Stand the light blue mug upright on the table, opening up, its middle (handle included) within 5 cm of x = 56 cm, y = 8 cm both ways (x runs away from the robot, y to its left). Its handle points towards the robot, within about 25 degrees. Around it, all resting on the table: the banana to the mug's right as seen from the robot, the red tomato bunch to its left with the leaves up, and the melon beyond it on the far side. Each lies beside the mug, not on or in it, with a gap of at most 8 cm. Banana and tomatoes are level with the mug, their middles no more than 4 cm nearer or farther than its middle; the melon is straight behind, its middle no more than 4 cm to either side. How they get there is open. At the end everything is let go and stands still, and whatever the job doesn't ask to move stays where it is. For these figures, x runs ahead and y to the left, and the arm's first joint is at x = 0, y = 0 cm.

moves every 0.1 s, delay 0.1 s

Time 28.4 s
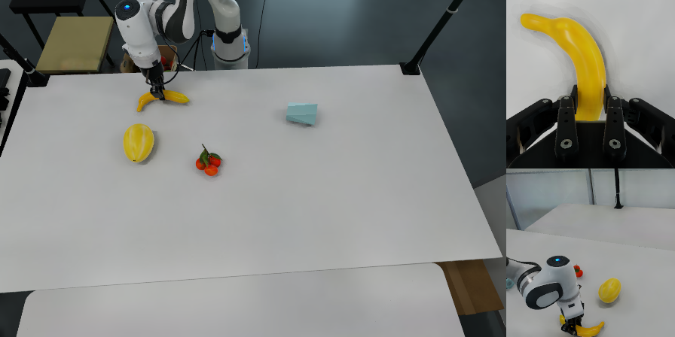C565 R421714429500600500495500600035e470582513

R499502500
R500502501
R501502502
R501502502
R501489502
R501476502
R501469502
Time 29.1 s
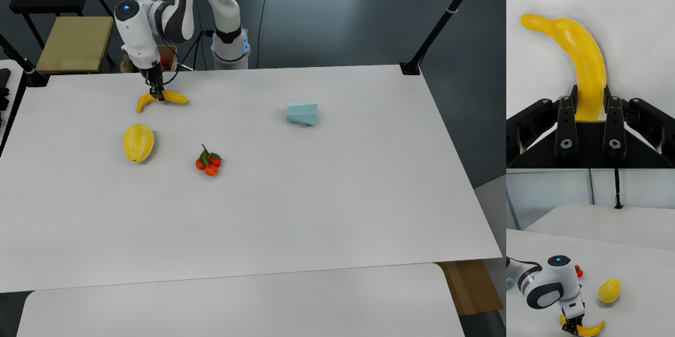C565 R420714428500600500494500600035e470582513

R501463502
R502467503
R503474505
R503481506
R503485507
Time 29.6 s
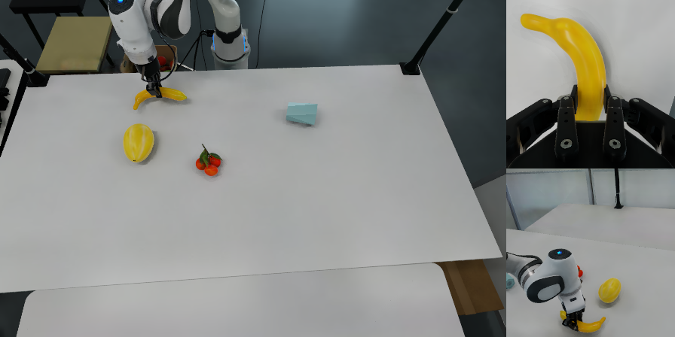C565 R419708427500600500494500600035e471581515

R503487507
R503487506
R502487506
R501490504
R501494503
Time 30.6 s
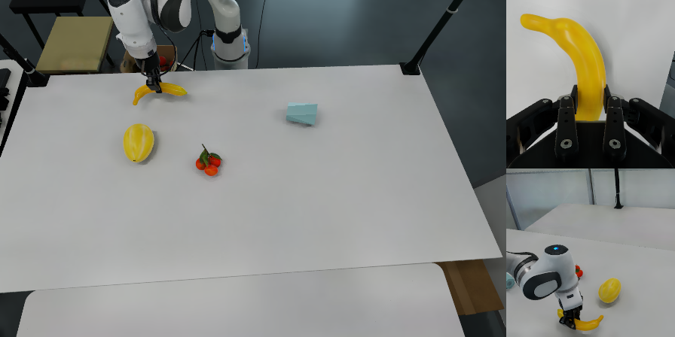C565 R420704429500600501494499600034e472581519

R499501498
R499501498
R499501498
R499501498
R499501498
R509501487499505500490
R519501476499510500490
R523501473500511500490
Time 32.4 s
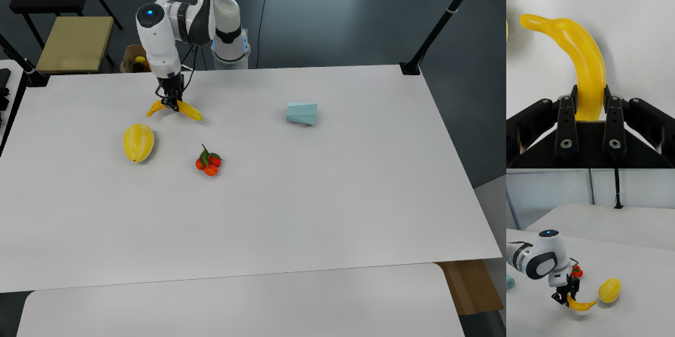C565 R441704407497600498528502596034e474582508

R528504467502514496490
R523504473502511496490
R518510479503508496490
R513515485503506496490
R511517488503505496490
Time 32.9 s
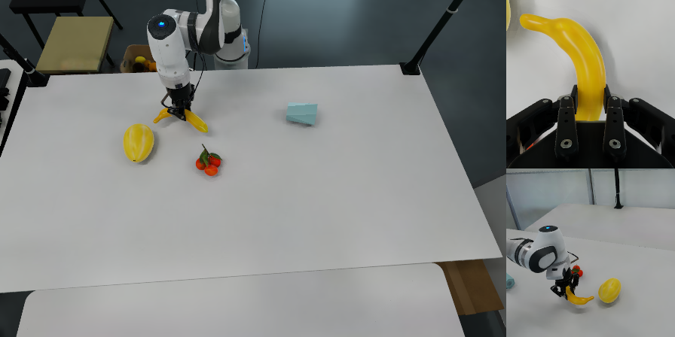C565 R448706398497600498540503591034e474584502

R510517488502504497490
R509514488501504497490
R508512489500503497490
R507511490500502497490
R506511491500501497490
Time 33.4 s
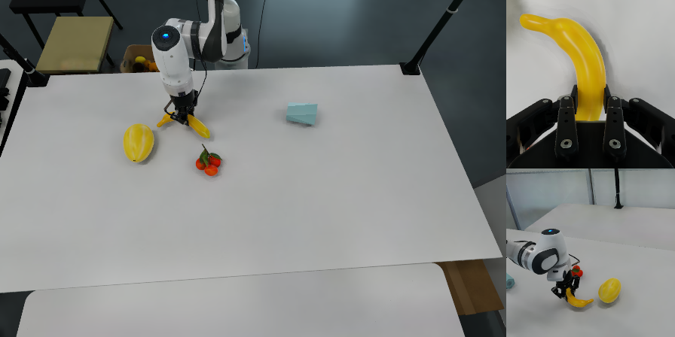C565 R449711397497600500544501590034e474586498

R506511492500501497490
R505511492500501497490
R506508492500501497490
R506506493500501497490
R506504493500501497533
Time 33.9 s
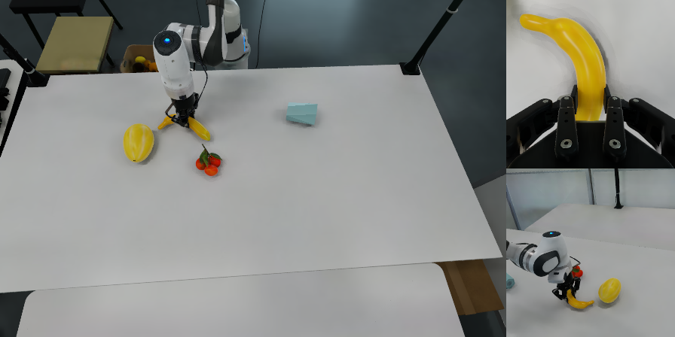C565 R449714397497600500544501590034e474586496

R506502493500501497533
R505502493500502497533
R505502493500502497526
R504502494500501497512
R502502496
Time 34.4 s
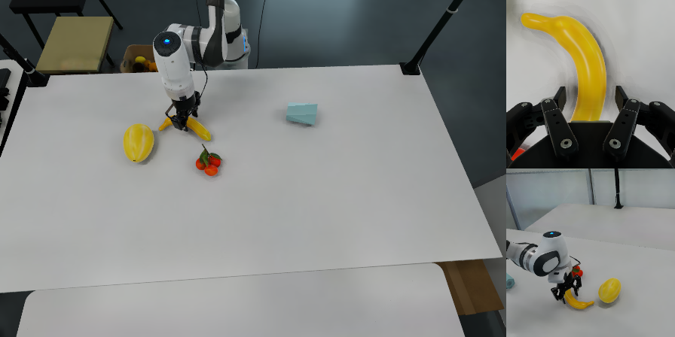C565 R450714396498600500545501589067e474587495

R501502498
hold
hold
R498499502
R498498502
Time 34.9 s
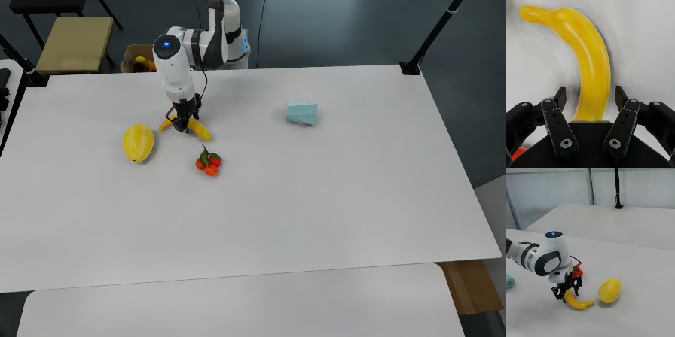C565 R451715394500600500546500589067e474587493

R499498502
R500499502
R501499502
R501499502
R501499502
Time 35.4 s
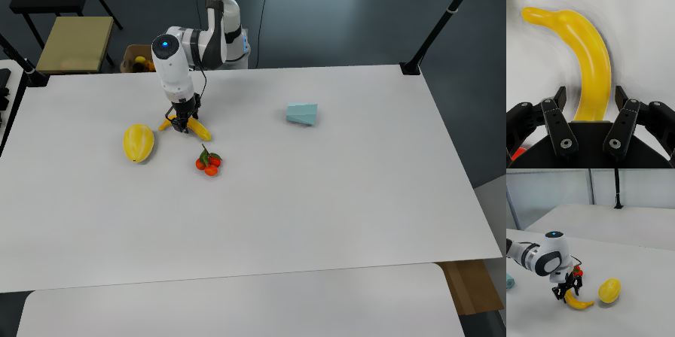C565 R451715394500600500545500589067e474587494

R500499502
hold
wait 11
R502482497
R504463494
R514455473500502500523
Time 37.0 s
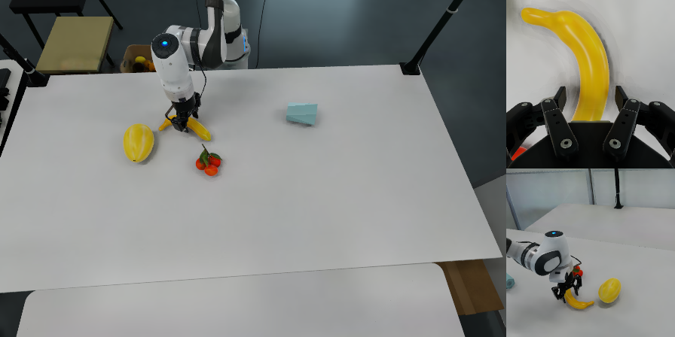C565 R451713395500600500545500589067e474587494

R524453453500504500523
R533464435500507501523
R538477423500508501510
R538489419501509501500
R536497418502509501500
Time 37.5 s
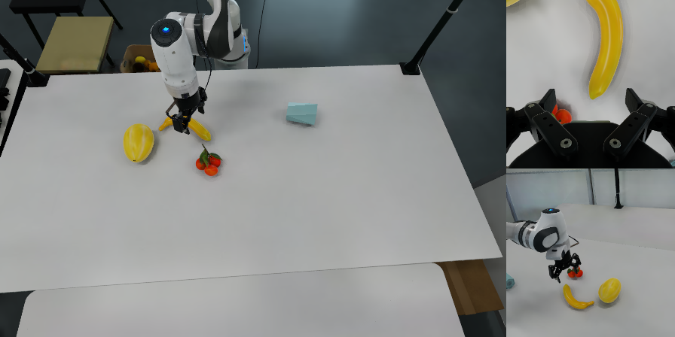C565 R460695380501600499547501588090e476588492

R529501425502509501500
R525502432502508501500
R518503445501507501500
R514503456501506501500
R509505469501505502500
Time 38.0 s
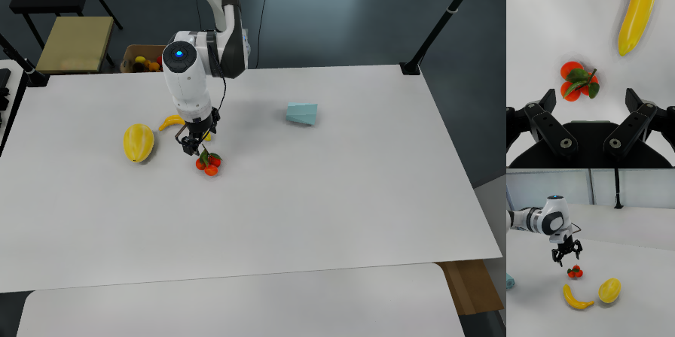C565 R470692359501600500552500585090e477597477

R506505479501504502500
R505506486501504502500
R504506489500504502500
R503507491500503502500
R503507492500503502500
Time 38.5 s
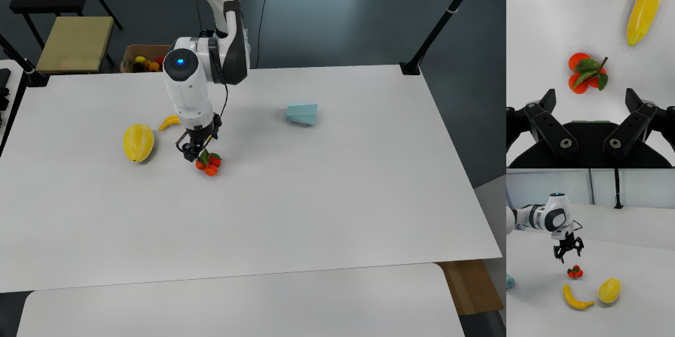C565 R471691355501600500554499584090e478601472

R503507493500503502500
R501505494
R498503496
R496500498
R496499500
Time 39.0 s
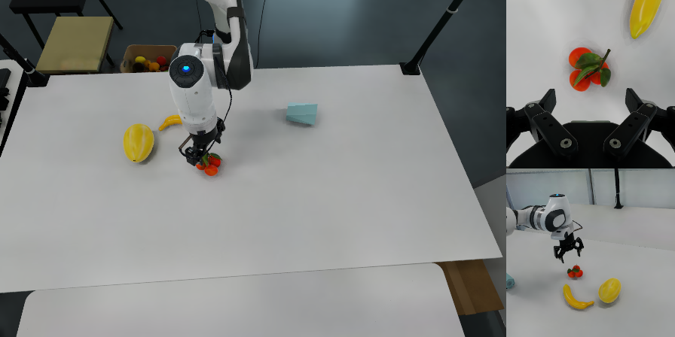C565 R472694353500600500556500583090e479603470

R497498502
R498498502
R499499502
R500499502
R500499502
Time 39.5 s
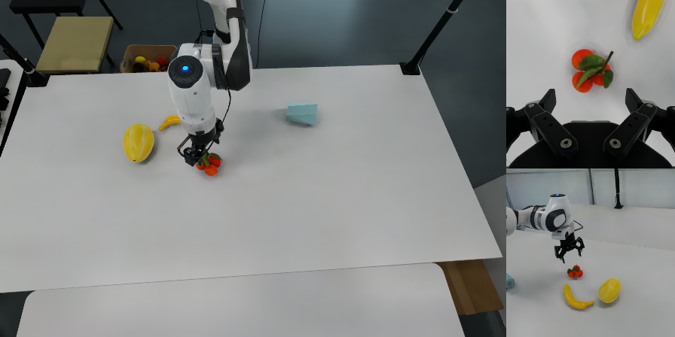C565 R471693352500600500556500583090e479603470

R501499502
R501499502
R501499502
R500499502
R500499502
R500499502
R500513503
R500527503
R500541503
R500550499
R500553496
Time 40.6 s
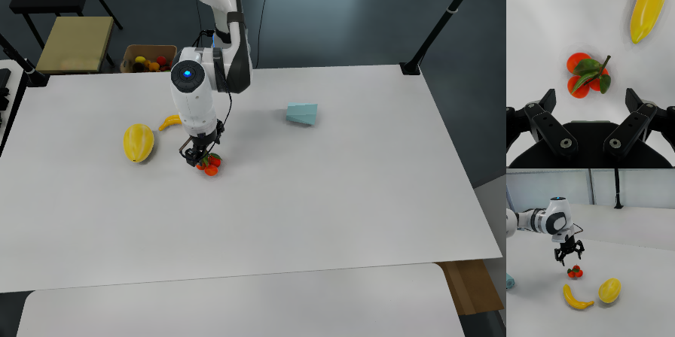C565 R471699354499600502556499583090e479603470

R500552495
R500543495
R500534494
R501522494
R501513494
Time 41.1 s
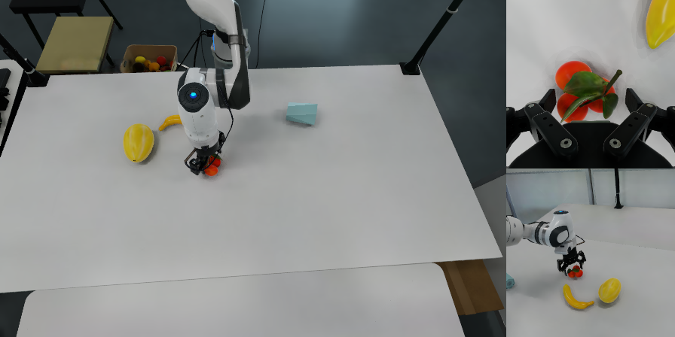C565 R471714355499600502556499583090e479607466

R501507494
R501506494
R501505494
R501505494
R501506496498500499460
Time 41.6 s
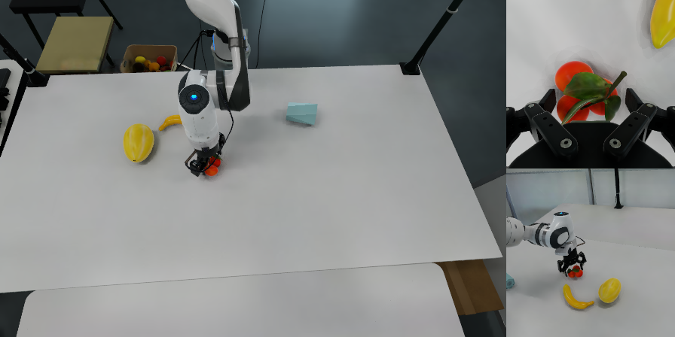C565 R471715354499600501556500583090e479607466

R501505497499500499460
R501504499500500499460
R501503499500500499460
R501503500500500499460
R501503500500500499460
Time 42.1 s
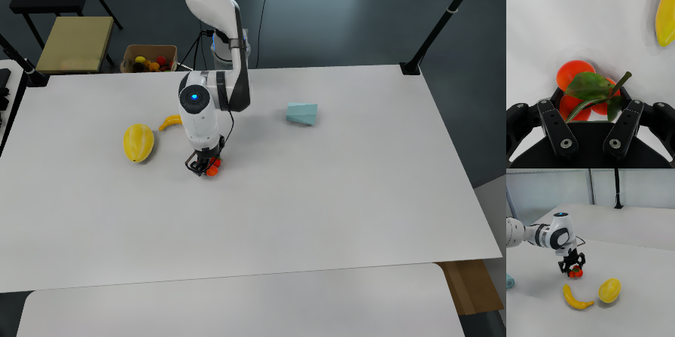C565 R471715353499600500556501583073e479607466

R501503500500500499460
R501503500
R500503500
R500503500
R500503500
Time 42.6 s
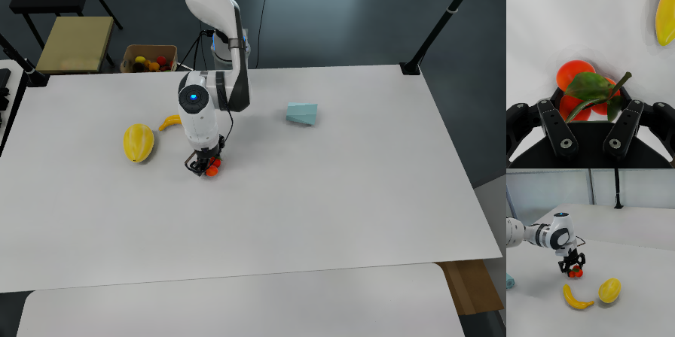C565 R471715353500600500556500583073e479607466

R500490500
R500477500
R500470500
R500463500
R500465501
R500470504
R500476505
R500480505
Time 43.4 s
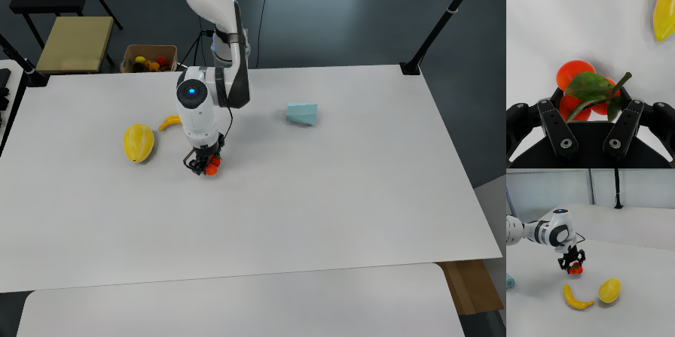C565 R471711352500600498556502583073e479606467

R499482505
R499482505
R499483505
R499488504
R499494502
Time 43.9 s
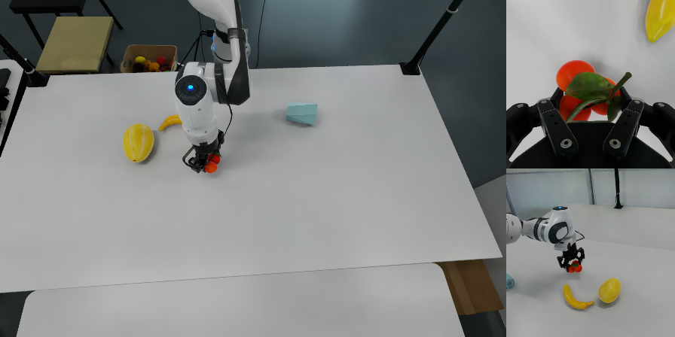C565 R471707353500600499556500583073e479605468

hold
R499503500
R499504499
R500504499
R500503499
R500503499
R499503499
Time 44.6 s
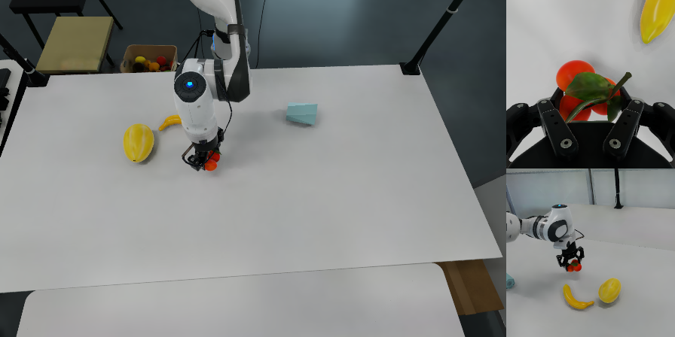C565 R471705354500600500556500583073e479605468

R499502499
hold
hold
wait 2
R512499507500498500490
R524499515500496500490
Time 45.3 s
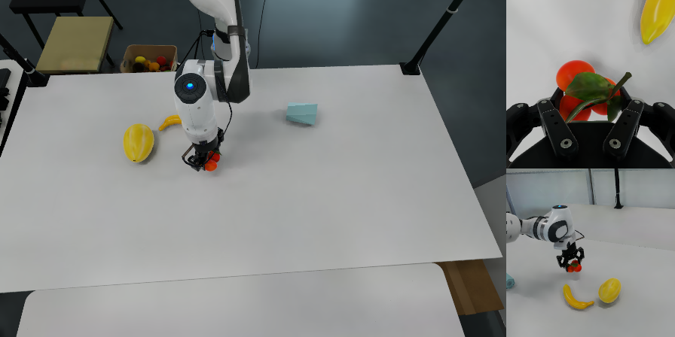C565 R471706354500600501556500583073e479605468

R527499518500495500490
R533499526499494500490
R535497531499494500490
R537495537499493500490
R527494531499495500490
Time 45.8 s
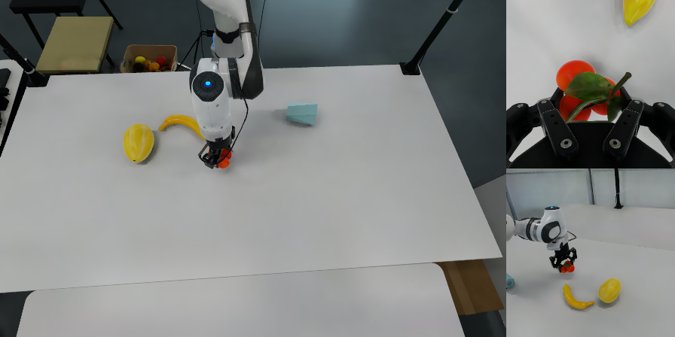C565 R482707358500600501551499586073e482602471

R527494533499495501490
R528495534498495501490
R533496536498494501490
R526497530498496501490
R527496531498496501490
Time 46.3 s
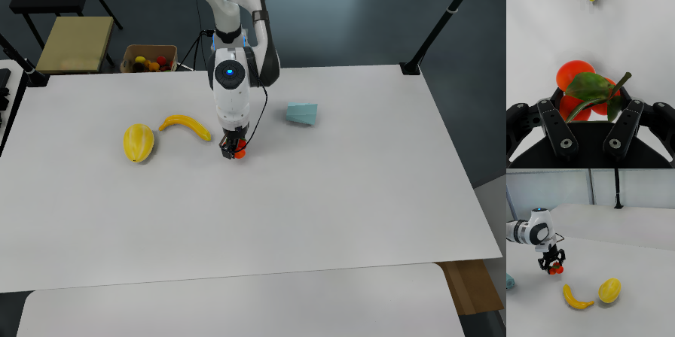C565 R495707366501600502544498590073e485597477

R528496532498496502490
R533496535498495502490
R525496530498497502490
R527497530498497502490
R525498530498497501490
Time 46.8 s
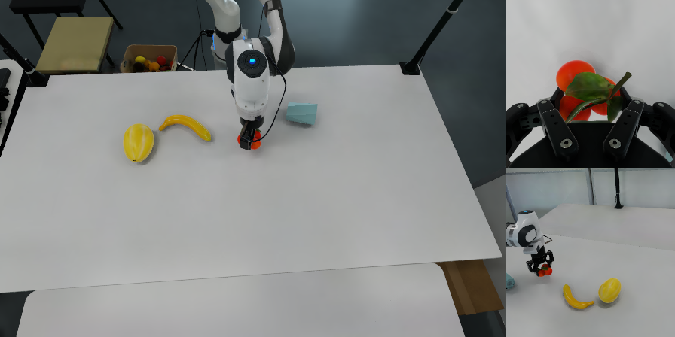C565 R507707375501600502536498593073e488594482

R525500529498497501490
R518499524
R512505519
R506509515
R504512512498501502490
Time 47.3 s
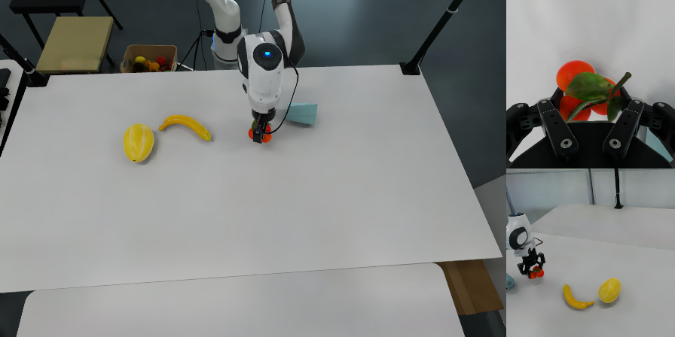C565 R515708381501600502532498595073e489592485

R504513511
R504510509
R503510506
R502510504
R501511503
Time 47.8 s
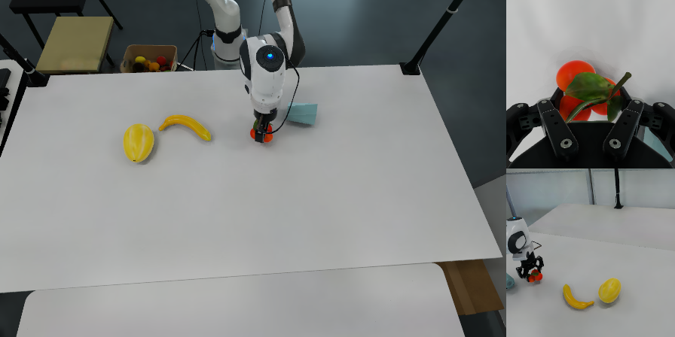C565 R517712384501600502531498595073e490592486

R500512502
R500510502
R500507502
R500504501
R500502501498501501517
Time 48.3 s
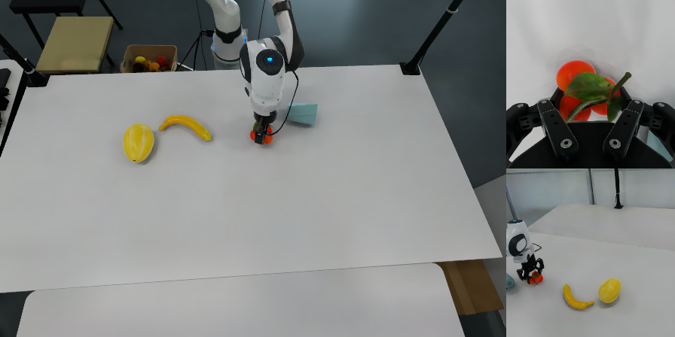C565 R517715384501600502531498595073e490592485

R500502501498501501517
R501502502498501501517
R500501503499501501514
R499500503
R499498502
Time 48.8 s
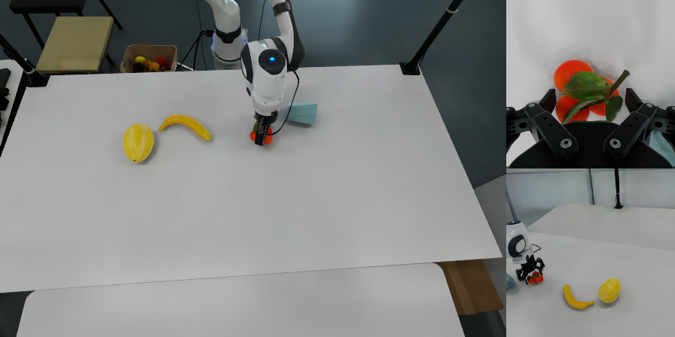C565 R517716384499600500532500595089e490592485

R498497501
R498497501
R498497501
R499498501
hold
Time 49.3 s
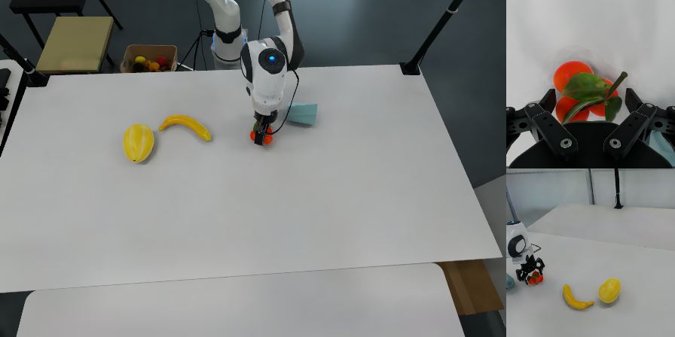C565 R517716384499600500532500595089e490592485

hold
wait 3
R502479501
R504458502501499501500
R520441512504497508500
R535432521507495514500
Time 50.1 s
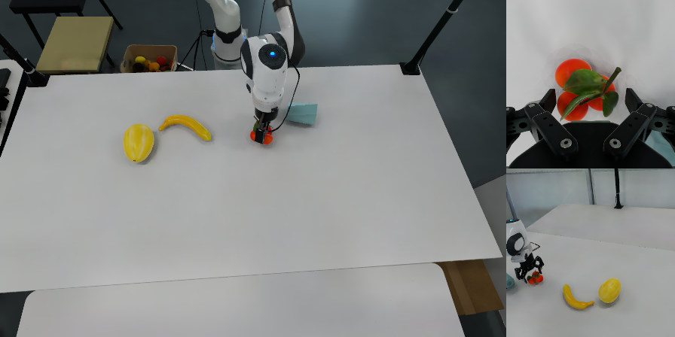C565 R517711385499600500532500595089e490591487

R557444531510493521500
R572461537512492525500
R572481534513492525500
R567495528513493524500
R551504515511495519500
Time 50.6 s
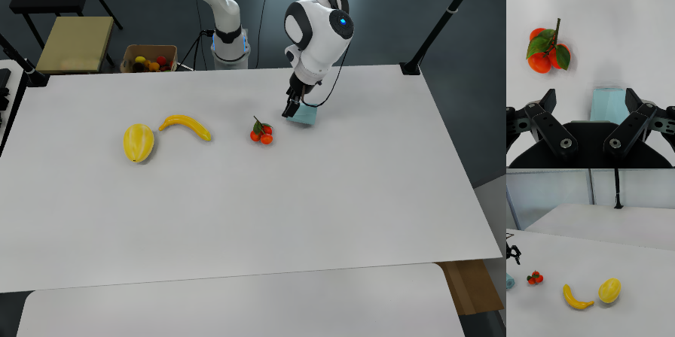C565 R537692400473596510521496598089e497590492

R538507506509497515500
R523507497507499509500
R513504494505500506500
R508502493503501503500
R506500494502501502500
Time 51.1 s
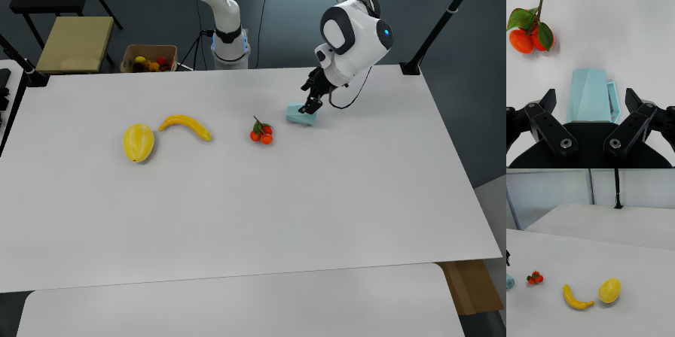C565 R547693404459590515518491598089e506597485

R506500496
R506500497
R506501497
R506502498
R504501498
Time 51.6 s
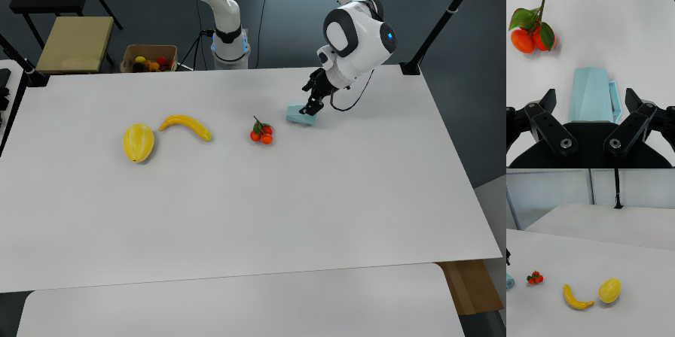C565 R548693403458589517519490598089e507598483

R502500499
hold
R499498501
R499499502
R499499502
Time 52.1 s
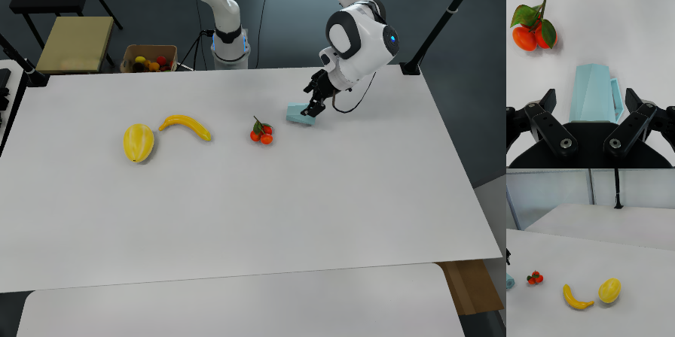C565 R549693402457589517519490598089e509600482

R500499503
R500499503
R500499503
R500499503
R500499503
R500514505
R500529506
R500529506
R501539504
R502545503
R502544502
R502540501
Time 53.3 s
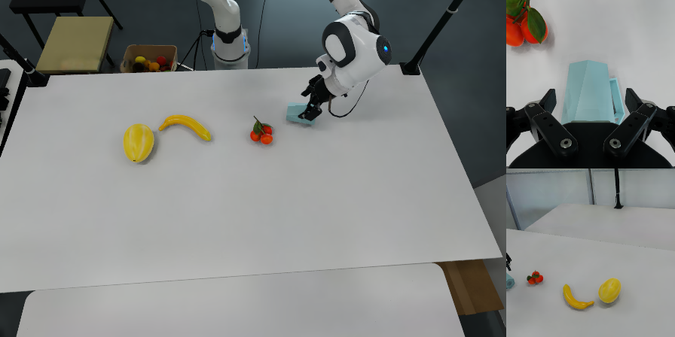C565 R549703405457588518519489598089e509600481

R501528499
R502517497
R502510496
R502507496
R502506496
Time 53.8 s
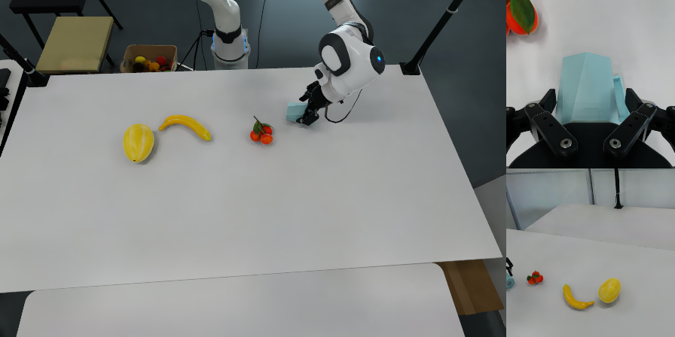C565 R549710406457588519519488597089e510602480

R502506496
R501506497499499499460
R500505498499499500460
R500503499499499500460
R500502499500499500460
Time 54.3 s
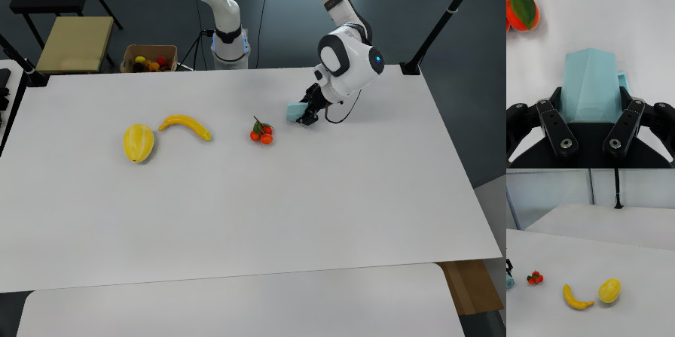C565 R549711405458589518519490598074e510602480

R499502499500500500460
R499502499500500500460
R499502499
R499502499
R499502499
R499502499
R499484499
R499466499
R499457499
R500448500
